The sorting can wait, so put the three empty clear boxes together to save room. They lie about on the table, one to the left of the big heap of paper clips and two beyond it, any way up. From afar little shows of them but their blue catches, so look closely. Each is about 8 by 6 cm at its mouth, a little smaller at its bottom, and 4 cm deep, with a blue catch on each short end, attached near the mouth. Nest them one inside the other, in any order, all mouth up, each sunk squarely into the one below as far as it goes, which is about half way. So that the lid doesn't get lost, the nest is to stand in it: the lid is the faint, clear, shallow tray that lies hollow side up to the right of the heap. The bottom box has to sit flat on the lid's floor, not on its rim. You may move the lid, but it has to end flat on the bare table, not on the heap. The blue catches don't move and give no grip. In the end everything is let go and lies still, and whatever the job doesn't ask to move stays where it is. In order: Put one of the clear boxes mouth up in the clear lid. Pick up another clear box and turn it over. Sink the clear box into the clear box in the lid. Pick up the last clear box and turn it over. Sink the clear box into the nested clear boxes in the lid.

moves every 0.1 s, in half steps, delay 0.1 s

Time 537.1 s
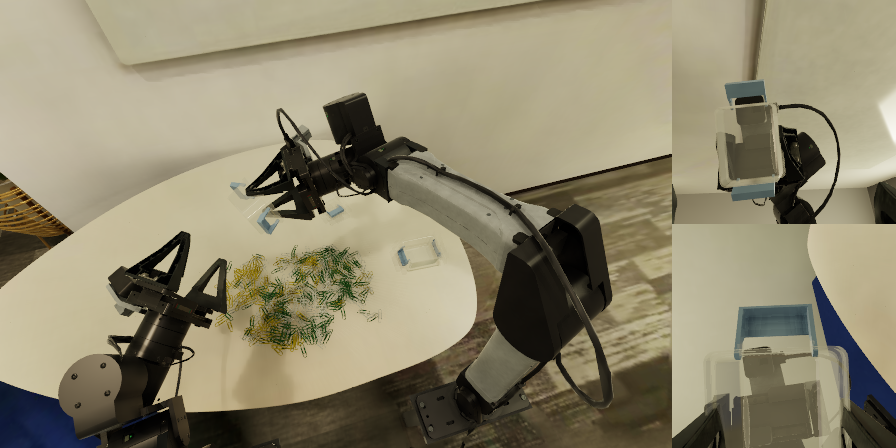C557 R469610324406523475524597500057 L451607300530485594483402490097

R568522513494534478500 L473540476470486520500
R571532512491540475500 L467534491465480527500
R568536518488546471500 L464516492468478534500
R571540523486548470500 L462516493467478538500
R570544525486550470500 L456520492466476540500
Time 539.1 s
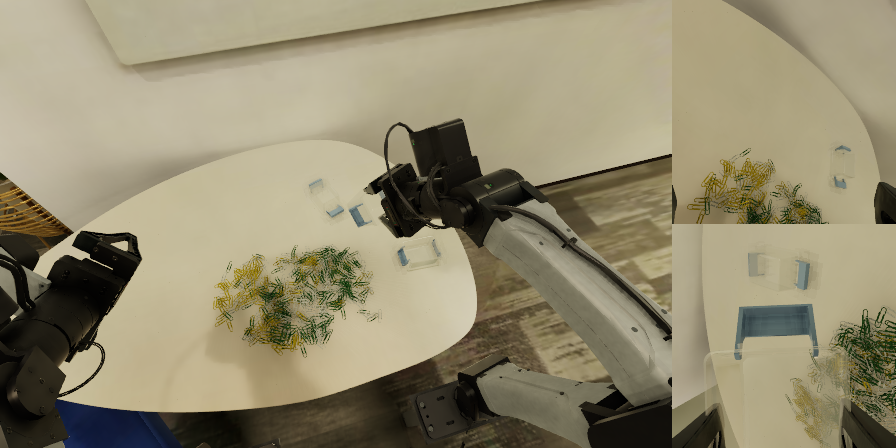C557 R519625335458573553545568442057 L424603293485560578560442556098

R593544511486556466500 L474514470447516534500
R595542511486556466500 L476514468446520532500
R594542513486556466500 L478514465445522529500
R594542513486556466500 L478510465445522527500
R594538513488556467500 L479512463445524527500
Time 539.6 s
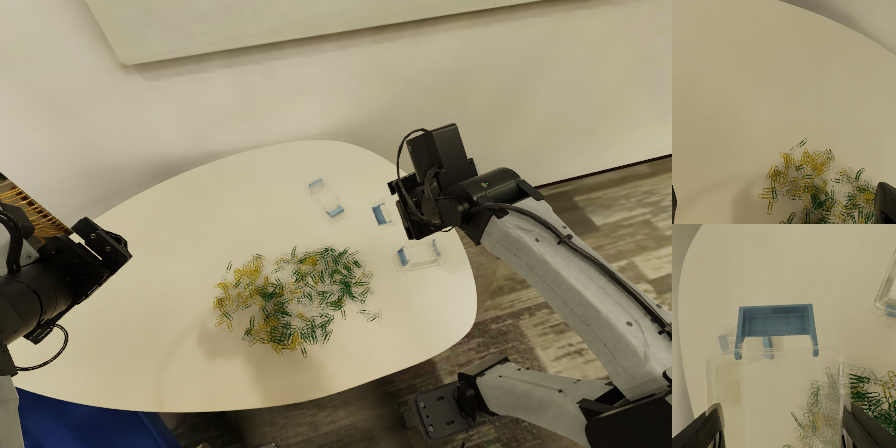C557 R532631337487581557536558427057 L417603293479576562574470561098

R594530513489556465500 L480514464444524524500
R595526511490556466500 L481512462445524523500
R595526511489556465500 L490512466459518515500
R596526508489556465500 L499514465470512509500
R586540497483550463500 L507514468479506504500
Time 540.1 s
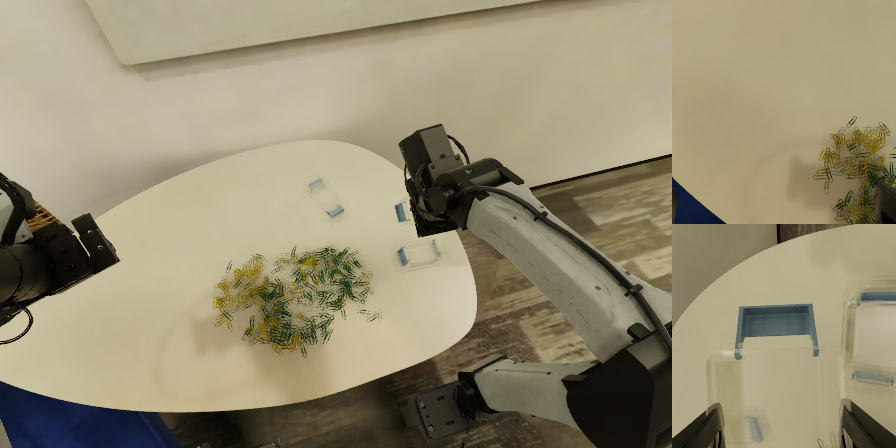C557 R544636340517583553520549415057 L412602292475586545583495555098

R573548487481542462500 L506510474484504502500
R558544481482530466500 L507506479488504502500
R540538478481518473500 L506506481490502502500
R528534475483510478500 L505504483490502502500
R520536474482504480500 L505506483491502501500
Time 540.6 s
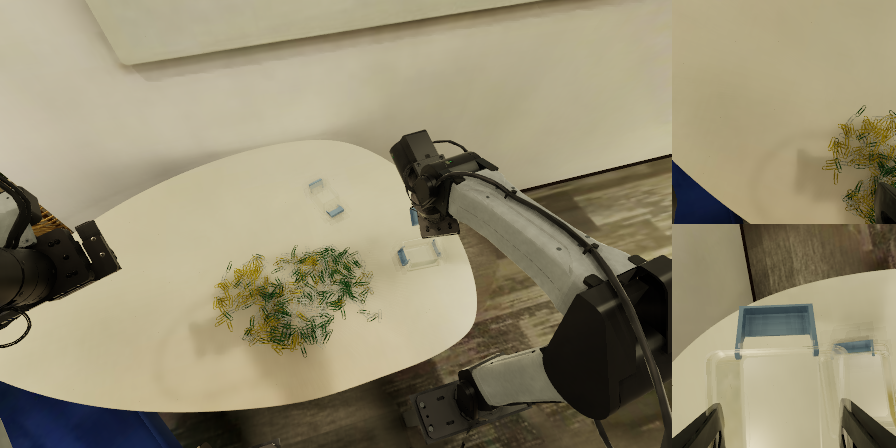C557 R552643340537583542510542410057 L413603290475587543584498554098

R516538472480502481500 L505504483491502501500
R514538471480500481500 L505504483491502501500
R515536474482500482500 L505504483491502501500
R516534472482500482500 L505504483491502501500
R515534474481500483500 L505504483491502501500
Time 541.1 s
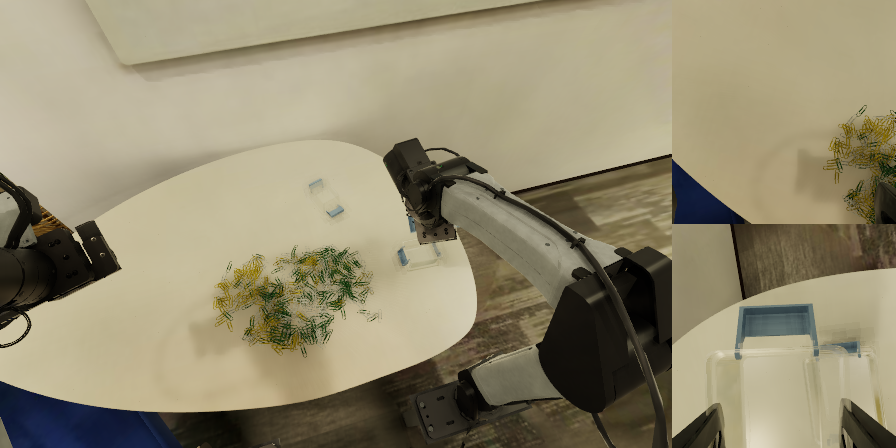C557 R551646338539583539512538408057 L412603290475587543584498554098

R514530476483500484500 L505504483491502501500
R516526476483500484500 L505504483491500501500
R517522479485502485500 L504504484493500501500
R519520480485502485500 L504502491
R519520480486502486500 L503502493
